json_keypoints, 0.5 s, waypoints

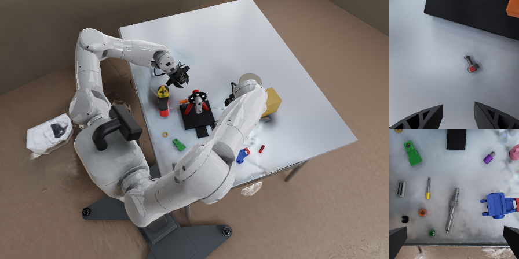R 391 -122 334, -5 21 -98, 94 -32 -12, 89. L 497 338 107, 38 -10 -92, -92 6 -39, 38. Camera -6 -449 1199, 30 41 -86, 81 -59 0
{"right": {"points": [397.6, -147.7, 451.3, 340.0, -105.0, 340.7, 442.6, -139.6, 327.7]}, "left": {"points": [451.6, 349.6, 217.4, 470.7, 339.5, 95.9, 523.7, 336.3, 118.1]}}

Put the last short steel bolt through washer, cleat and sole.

{"right": {"points": [397.6, -147.6, 451.2, 340.1, -104.9, 340.6, 442.7, -139.5, 327.6]}, "left": {"points": [464.8, 392.7, 189.4, 469.0, 335.2, 80.2, 523.6, 355.2, 87.5]}}
